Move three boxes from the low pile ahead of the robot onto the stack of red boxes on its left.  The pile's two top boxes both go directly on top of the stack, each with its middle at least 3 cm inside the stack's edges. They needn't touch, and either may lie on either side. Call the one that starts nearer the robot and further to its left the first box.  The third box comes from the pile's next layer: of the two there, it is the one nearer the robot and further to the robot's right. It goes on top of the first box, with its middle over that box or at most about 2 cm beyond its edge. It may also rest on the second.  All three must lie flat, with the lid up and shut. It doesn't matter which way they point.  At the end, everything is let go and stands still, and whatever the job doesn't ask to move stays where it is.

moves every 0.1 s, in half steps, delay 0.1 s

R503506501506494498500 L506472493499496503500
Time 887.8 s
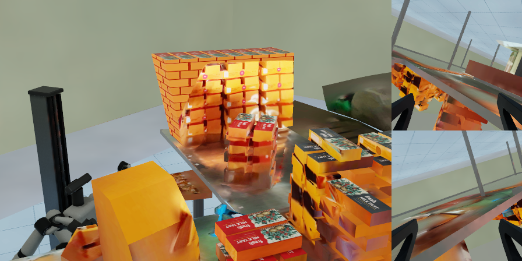C520 R391777650585536461550470581089e297823655 L442777771585538462524536590090e373822837

R506510504510486498500 L513446484499494507500
R508514503512482497500 L513428475499496507500
R504508500506490498500 L507456480
R504508498507492497500e509518501 L508458482502498506500
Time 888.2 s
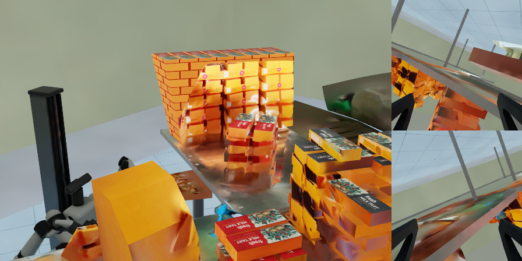C520 R393779651588537472542464583089e297825655 L444766769585539465520538590090e381811838

R505512502509486496500e511518500 L512446482499494509500
R506510504511482495500 L515430474499494507500
R502504504506490498500 L506458478
R504506500506490498500 L507458480500498506500
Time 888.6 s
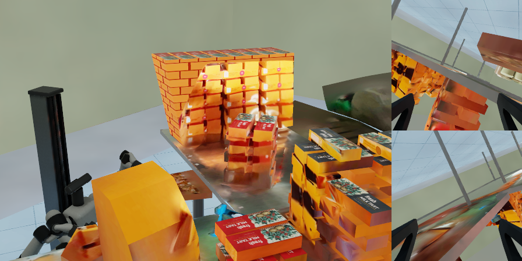C520 R395782652591539483534457583089e298827656 L447755766585542468515540591090e389800838

R505510502509486496500 L513446479499496509500
R506514500513484495500 L515430474499494509500
R502504499507490495500 L503458477
R502494499506490498500 L508460477502500506500
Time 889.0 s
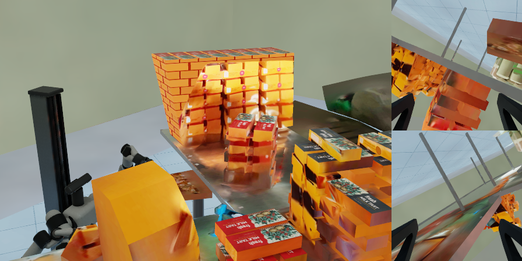C520 R396784653593537494525450583089e298828656 L450744764584545470509542590090e395789835

R505488502509484496500e495482489 L518450475502498510500
R508486503512482497500e495480489 L521442472502498510500
R511480506513480499500 L517436458506502510500
R513460510516476496500 L525432457506502515500e508392462
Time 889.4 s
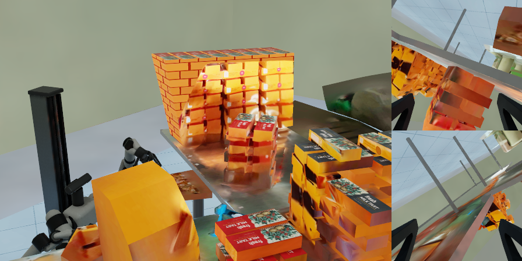C520 R397781652594535507516442580089e299825653 L454733760581551471505543590090e399775830

R512452512516474496500 L530434453508502514500e498388458
R512454512514474496500 L517432452508506508500
R508468510509480496500 L504438462504508505500
R508470510511482495500 L520460459508506510500
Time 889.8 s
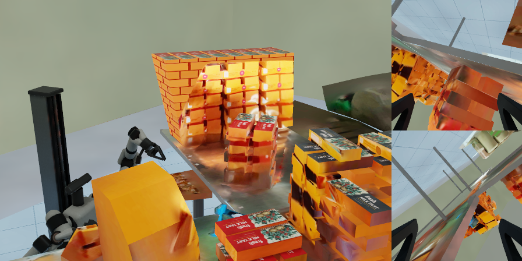C520 R399773653592530524503433574089e302820648 L460721753576558471503541591090e399757821

R507468512513478495500 L532464456510508513500
R508474508511482495500 L524468460509506511500e478420442
R509472511512482497500 L516462454508508510500e473416429
R512468514514480498500 L517450452508510510500
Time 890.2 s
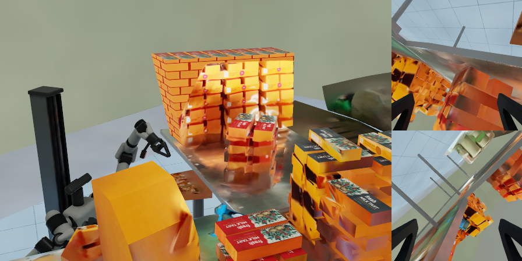C520 R401768654589525538492426567089e305816645 L467716748568568471503537593090e398744809

R511474511510484498500 L513452458507506506500
R517472515513488499500 L520466455512504508500
R526468515522488502500 L535472453513508516500e505436351
R527472513518492501500 L533474458512504508500
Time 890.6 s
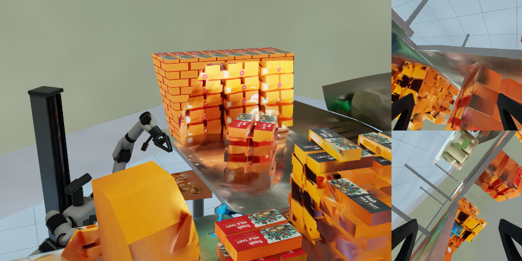C520 R404764656586521547487420558089e307811643 L471708743562572468505537593090e398734793

R531466513519494503500 L516460446507506501500e517446441
R522474510512496504500 L505458461505506502500
R509484501 L507476486509504507500
R518476508510498504500 L522480486505500507500
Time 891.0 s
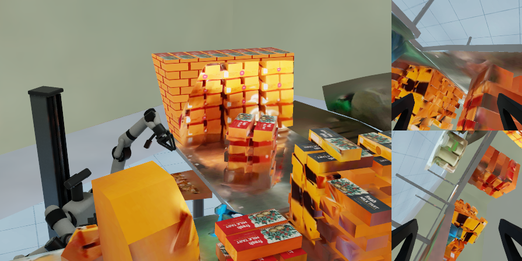C520 R409761658583517553487414549089e307803643 L474702735558575469508533594090e401724781

R517476504512498502500 L521476483508502510500
R516480506507500501500 L516476480506504510500
R529466512518498506500 L517462478500502504500
R524468505517498504500 L513466479502504504500
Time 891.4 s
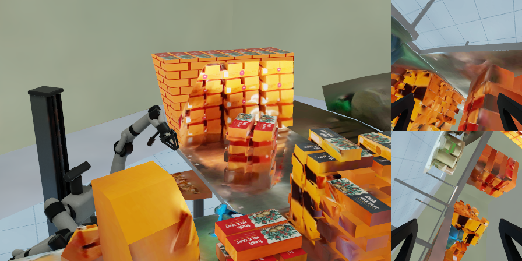C520 R413758658583513555488409540089e306796643 L478699732555578469508532595090e404717781

R510478504505498502500 L513476490508504510500
R524472512512496504500 L517472484504500505500
R522472510514496503500 L518476486505502507500
R511482506 L513478490509504511500
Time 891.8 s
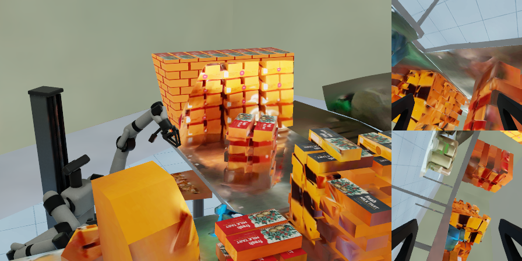C520 R417755659581510557490405530089e306786643 L480694728552580469509531595090e407710780

R522464510512498504500 L513464490504500505500
R520466507513498505500 L509464485504504505500
R511476506 L511474491508504510500
R522464512512496504500 L513466490502500506500
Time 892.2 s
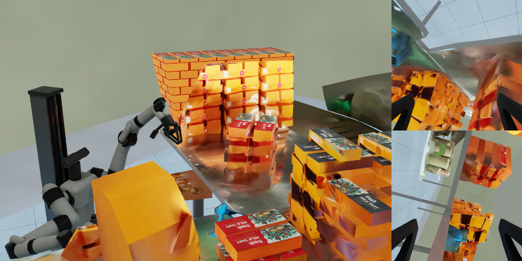C520 R420752660581508558492404525089e306778643 L481690727550581470509530595090e410703780

R524468510514498503500 L511470489504502505500
R512476508 L510474492508504508500
R522458512512496504500 L506456493503500503500
R523462508513498505500 L506460493503502503500
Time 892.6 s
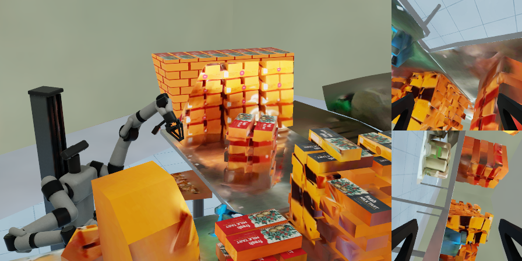C520 R424748661580504560494401515089e307765642 L484684726547584471509528596090e412694779

R514472507 L506472493507504506500
R523452508512498504500 L506454493503502503500
R523464508515498505500 L505460491507502506500
R534442514519496505500 L500436494500500500500
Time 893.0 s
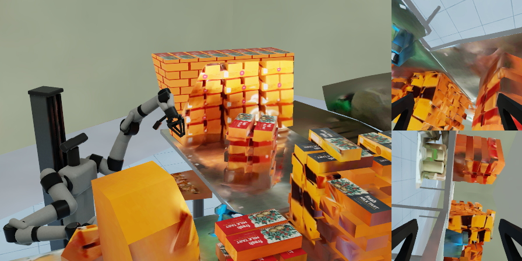C520 R428743663579501561497400506089e309752640 L484678724545585471510527596090e413686779

R525450507512498502500 L505448496504502505500
R536436513518496506500 L498434496500500500500
R526452506512498504500 L503452497503502503500
R515470505 L504468494506504504500
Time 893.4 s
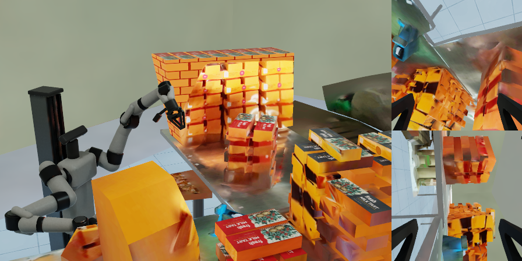C520 R434735665578496563500400493089e314736637 L485668724544585471509528596090e414676779

R524450505510498504500 L500448496503500501500
R524462501513500505500 L501456497505502502500
R534436510516496506500 L497436497502500499500
R525450507510498504500 L498450496503502503500
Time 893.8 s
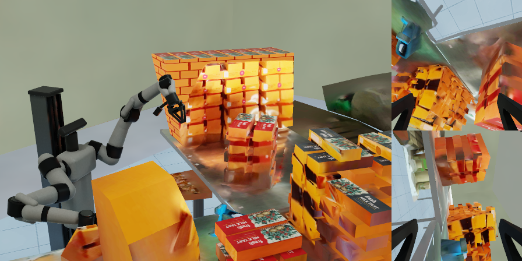C520 R437729666578492563502401486089e320721635 L486662724543586472510527596090e414668779

R532436508516498508500 L497432499502500499500
R519454505511498506500e528436499 L499448498503502503500
R531434507516498508500e535432501 L497432497502500499500
R518458506514498507500 L501448497503500503500
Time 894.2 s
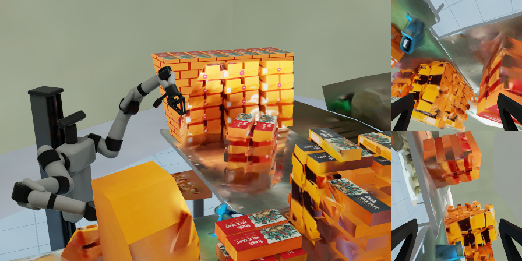C520 R443717666578487561505404473089e328703634 L485651724543586472510527596090e414657779

R526442504514496512500 L497432497502500499500
R515450505510496509500 L499446498503502501500
R525420503515498509500e520436502 L497432499501500497500
R515444505509498507500e513452501 L501448497503500503500
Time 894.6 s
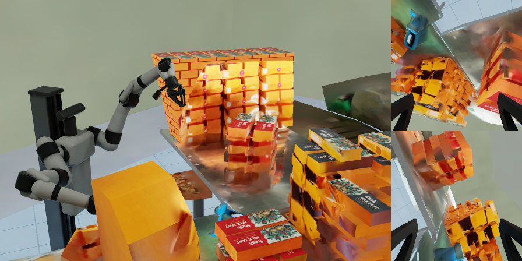C520 R448709666579487560512407464089e332692634 L485641724543586472510527596090e414647779

R519426499514498512500 L497432497500500500500
R512454502509498511500 L501448497503502503500
R519420499511500511500 L497434499502500499500
R512436504507498506500 L501448497503500503500
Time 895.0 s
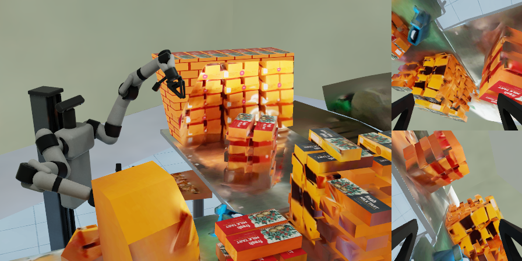C520 R450701665580488559518411457089e334684634 L485632724543586472510527596090e414638779

R516414496509498511500 L499436498502500499500
R508444499506498510500 L500452496503502501500
R513412495509500511500e498428501 L497438499502500499500
R509436501506498508500 L499452498503500503500e497438499
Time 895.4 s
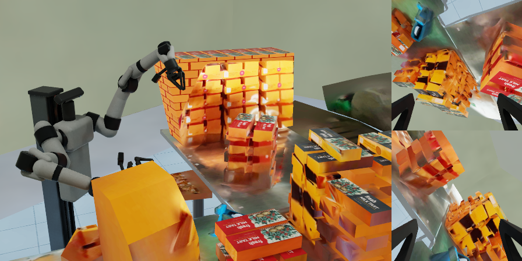C520 R453688663581490558525417450089e336670634 L485621724543586472510527596090e414627779

R511414491507500512500 L501438497
R512396482511502521500 L497424499499498498500
R511414489507502512500 L500438496503502501500
R507398491506502508500 L497436497502502499500
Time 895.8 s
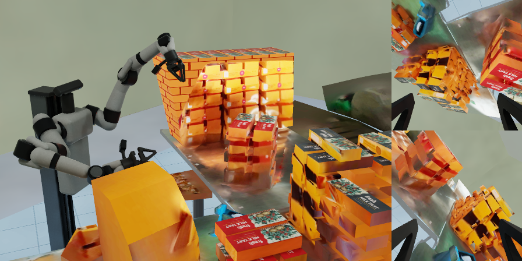C520 R456672660583494556532423445089e335657635 L485611725544585472509527596090e414618779

R502444490505502511500 L500454496503502503500
R505416487506502515500 L500442496
R507388480508502518500 L497430497501500497500
R505408485505502511500 L498446496505502502500
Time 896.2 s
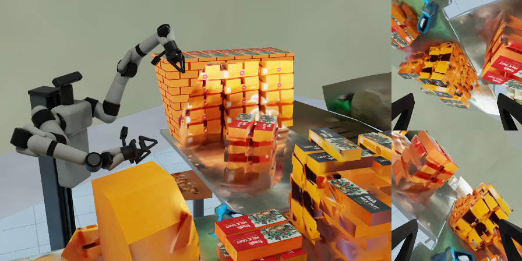C520 R457664658584501554539430441089e334647635 L485602725544585472509527596090e414609779

R503402486505502511500 L498442496503502501500
R501448491504500514500 L501458497503502503500
R504412483506502515500 L501444497
R505388481508502518500 L497432497499500498500
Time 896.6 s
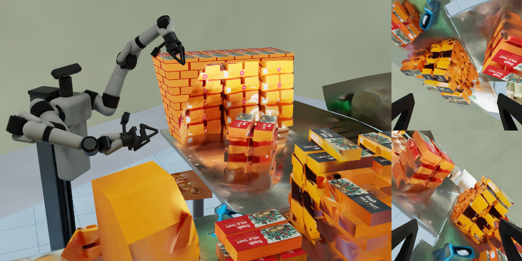C520 R458650654584508553546438437089e332632635 L485592724543586472510527596090e414598779

R505406485505502511500 L498446496503502501500
R504402488505502511500 L498438496
R505402476509504522500 L497428497499498498500
R504416483504502514500e497430503 L501444497503500503500
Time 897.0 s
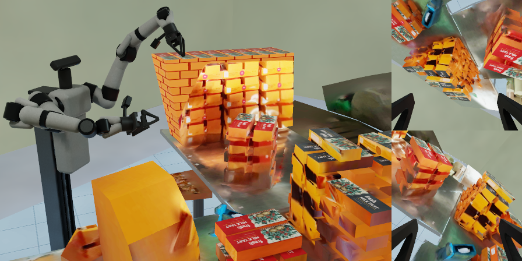C520 R459635650584517551552449431089e331619636 L485582724544586472510527596090e414588779

R505394485502500510500e500424504 L501440497
R503404477509502522500 L497432499500500500500
R504428479507504517500 L498446496503502503500
R506432484504502516500 L500470496
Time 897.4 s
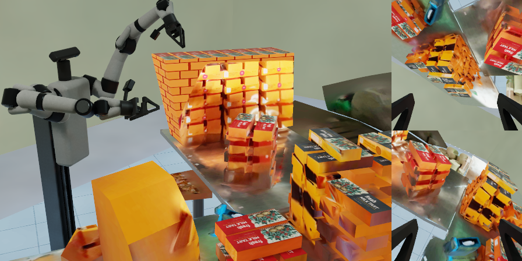C520 R459621645583522550555456429089e331608637 L485573724543585472510527596090e414580779

R508450477510502528500 L501488497
R505466476507504521500
R506460484504502514500 L499504498
R505472487508500520500 L499506498
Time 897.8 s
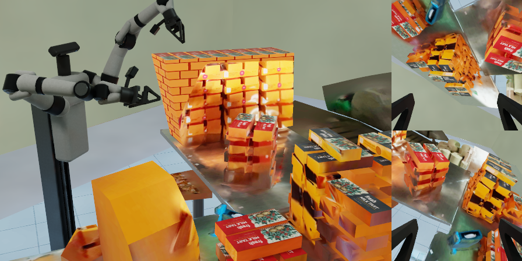C520 R460611642580531551559469425089e334595639 L485570724543586472510526596090e414575779

R506472478507504521500
R503476492502502510500
R503482497502500510500
R502484490503500512500
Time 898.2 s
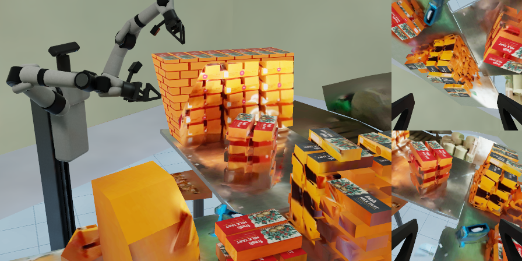C520 R461608639578537550560477423089e337591642 L485570724542586473509525596090e414575779

R504482488503500512500
R502486495504500509500
R502488495504502509500
R501490493502502510500
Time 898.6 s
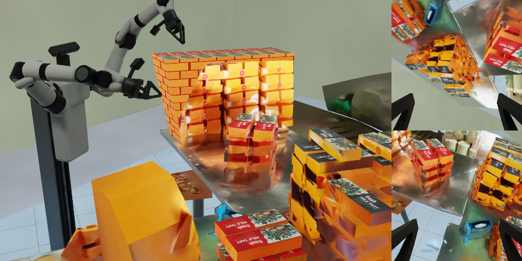C520 R462605636576541550560484422089e340587644 L485570724542586473510525596090e414575779

R503484492502500510500
R501488497502500506500
R501496502
hold
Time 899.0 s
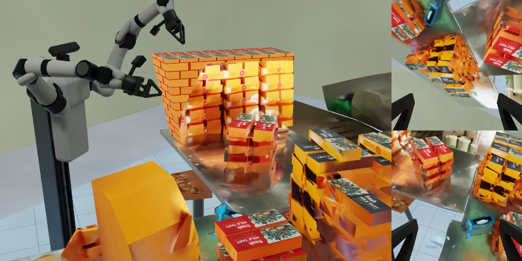C520 R462603634575543550560487421089e342585645 L485570724542586473510525596090e414575779

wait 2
B505499502
B510499504
B515498505
B518497507
B520497507
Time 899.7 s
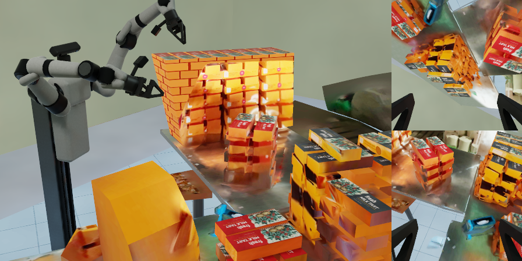C520 R465603635574543551561487422089e345585644 L488570724543586473509525596090e416575779

B520497507
B520497507
B520497508
B520496508
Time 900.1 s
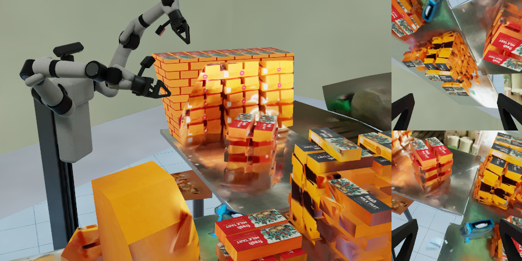C520 R471603634574543552562487423089e350585642 L492570724543586474508525596090e419575778

B519496508
B519496507
B519496507
B520497507
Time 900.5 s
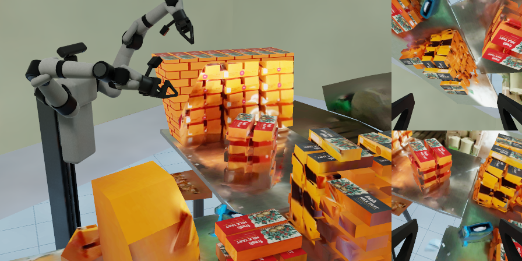C520 R478603634573543553564487424089e357585639 L497570724543586475506525597090e424575776

B520497507
B520497508
B520497508
B520496508
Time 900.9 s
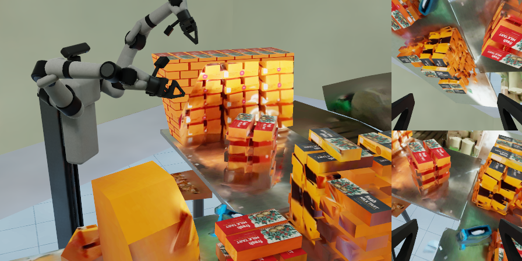C520 R484603634572543555565487425089e363585637 L502570724544586475504525597090e428575775

B520496507
B520496507
B520496507
B520497508
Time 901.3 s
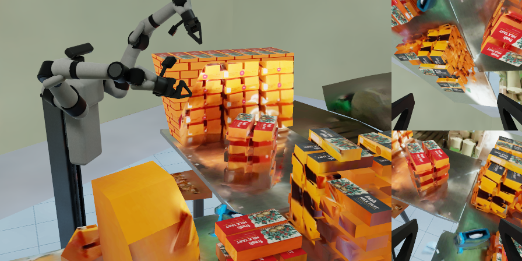C520 R490603633571543556566487426089e369585635 L507570724544586476503525597090e431575774

B519497508
B519497508
B519496508
B520496507
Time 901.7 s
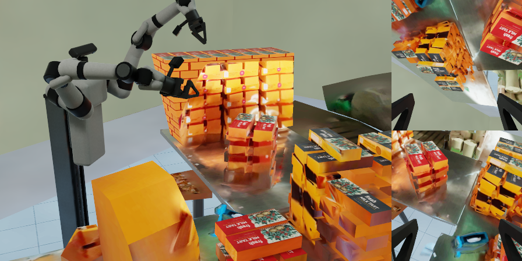C520 R496603633570543557567487427089e376585633 L511570725545586477501525597090e435575773

B520496507
B520496507
B520497507
B520497508
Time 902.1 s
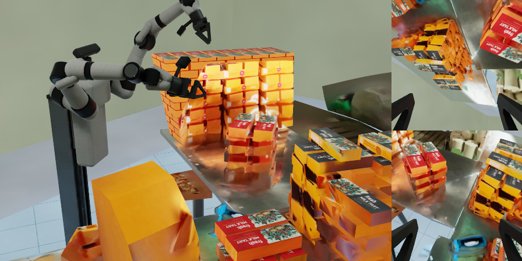C520 R503603633569543558568487428089e382585631 L516570725545586478499525597090e439575772

B520497507
B520496507
B520496508
B519496508
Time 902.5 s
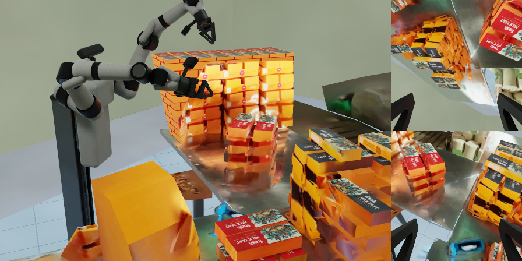C520 R509603633568543559570487429089e388585629 L521570725545586478498525597090e443575771

B519496508
B519497507
B520497507
B520497507
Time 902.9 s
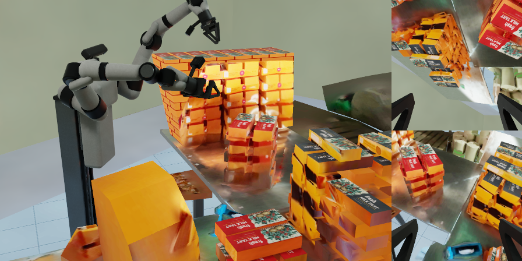C520 R515603634567543560571487430089e394585627 L525570725546586479496525597090e447575770

B520497507
B520497508
B520497508
B520497508
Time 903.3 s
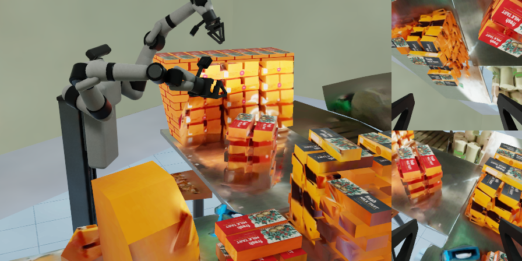C520 R521603634566543561572487432089e401585625 L530570726546586480495525597090e451575769

B520497507
B520497507
B520497508
B519497507
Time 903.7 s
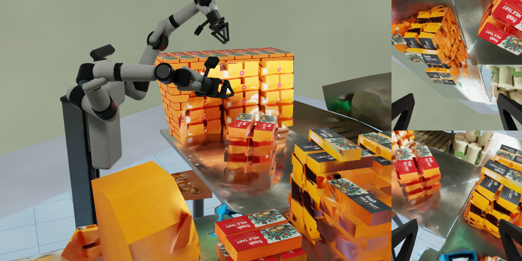C520 R527603634565543562573487433089e407585624 L535570726546586481493525596090e455575768

B519497508
B519497508
B520497507
B520497507
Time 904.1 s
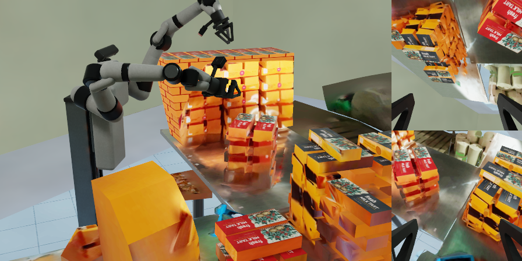C520 R533603635564543563574487434089e413585622 L539570727547586481492525596090e459575768

B520498507
B520498507
B520498508
B520498508
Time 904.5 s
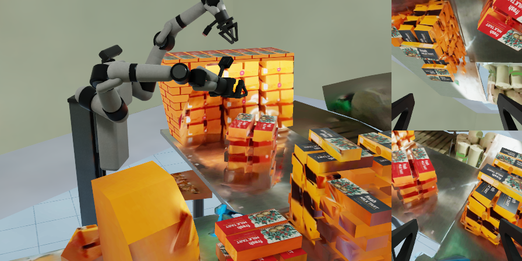C520 R540603635563543565575487435089e420585621 L544570727547586482490525596090e463575767

B520498508
B520498507
B520498507
B520498507
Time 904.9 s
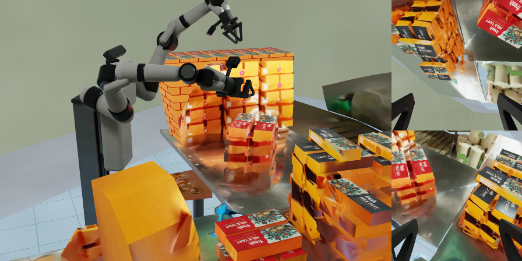C520 R546603636562543566576487437089e426585619 L549570728547586483488525596090e467575766

B520498507
B520498508
B520498508
B520498508
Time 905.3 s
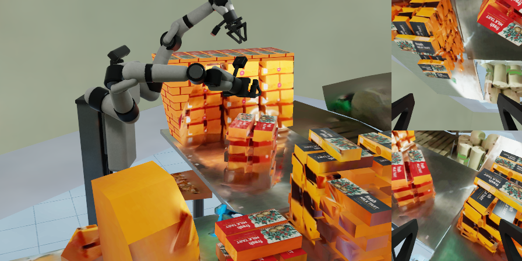C520 R552603636561543567577487438089e433585618 L554570729547586484487525596090e471575765

B520498508
B520498507
B520498507
B520498507
